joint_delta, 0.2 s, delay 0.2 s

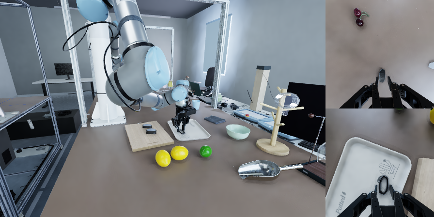R joints 42 -81 95 -68 117 134, 447 -404 21, 0 0 -100, -97 -22 0, 42. L joints -39 -89 -105 -115 -116 -121, 379 441 46, 0 0 -100, 86 -51 0, 33. Camera 49 -1247 464, 29 91 -31, 95 -31 0

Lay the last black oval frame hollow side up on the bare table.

R498500499502499502460 L500500500500500500501
